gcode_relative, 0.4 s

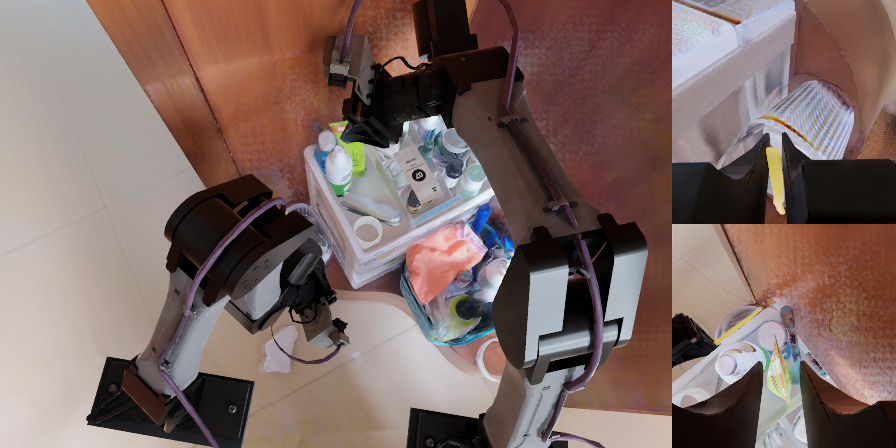R 403 39 384, 1 81 -58, 100 0 2, 27. L 261 65 102, 33 -45 -83, -54 63 -56, 9. Camera 49 0 1028, 31 5 -95, 16 -99 0

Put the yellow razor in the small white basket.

T1 G91 G1 X0.3 Y-0.1 Z0.2 A-0.4 B0.0 C-0.3 S0.0
T2 G91 G1 X0.0 Y0.0 Z0.0 A0.0 B0.0 C0.0 S0.0
